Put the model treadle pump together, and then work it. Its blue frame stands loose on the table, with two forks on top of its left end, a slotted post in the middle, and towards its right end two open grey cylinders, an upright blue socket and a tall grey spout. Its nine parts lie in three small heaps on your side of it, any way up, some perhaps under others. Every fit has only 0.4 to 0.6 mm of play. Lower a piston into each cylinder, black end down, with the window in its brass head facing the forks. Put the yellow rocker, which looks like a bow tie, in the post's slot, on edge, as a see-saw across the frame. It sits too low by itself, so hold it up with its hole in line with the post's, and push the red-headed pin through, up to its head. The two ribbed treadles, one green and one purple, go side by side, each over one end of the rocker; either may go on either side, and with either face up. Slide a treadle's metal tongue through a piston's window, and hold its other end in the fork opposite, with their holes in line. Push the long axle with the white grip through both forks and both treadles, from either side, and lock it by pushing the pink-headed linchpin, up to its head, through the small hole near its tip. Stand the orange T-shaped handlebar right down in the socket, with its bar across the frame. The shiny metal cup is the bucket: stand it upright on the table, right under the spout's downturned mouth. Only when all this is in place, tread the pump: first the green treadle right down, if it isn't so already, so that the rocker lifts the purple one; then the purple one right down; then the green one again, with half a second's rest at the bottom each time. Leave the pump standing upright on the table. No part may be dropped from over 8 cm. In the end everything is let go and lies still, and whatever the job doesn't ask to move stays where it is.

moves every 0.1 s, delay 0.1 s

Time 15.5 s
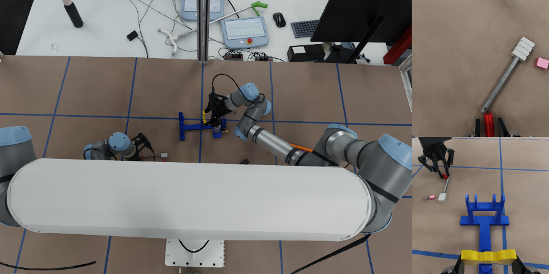C567 R503855427436577494492500600072 L422877378508599507564500423029

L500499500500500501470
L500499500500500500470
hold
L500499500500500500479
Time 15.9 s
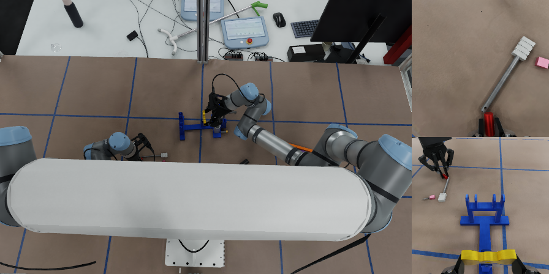C567 R503855427436577494492500600072 L422877378508600506564500423017

L500500500500500500486
L501491501500500500486
L501483501500500500486
L513474509504503501490
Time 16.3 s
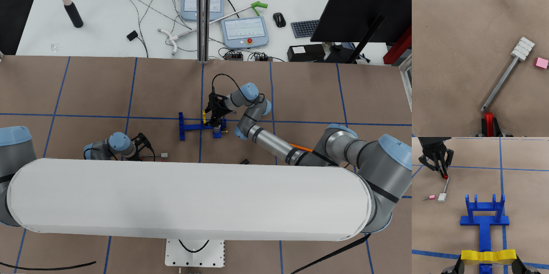C567 R503855427436577494492500600072 L423876378508599506564500423013

L524469517508506503490
L540465529514511505490
L555461538519514507490
L565460544522517508490
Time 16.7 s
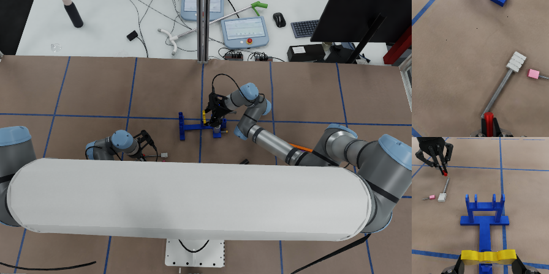C567 R503855427436577494492500600072 L428869382506599512561506421013

L571459547524519510490
L574458549525519511490
L575457550525519512490
L576457550525519514490
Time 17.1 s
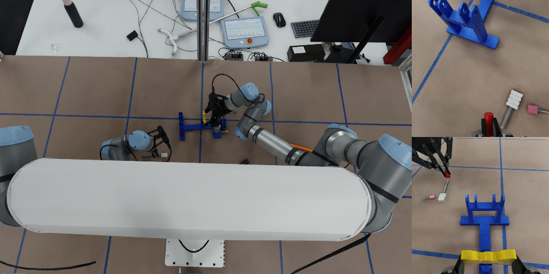C567 R503855427436577494492500600072 L444860393503595531547526416013

L576458550525518515490
L576460550525518516490
L576462550524517517490
L573480548523516517490
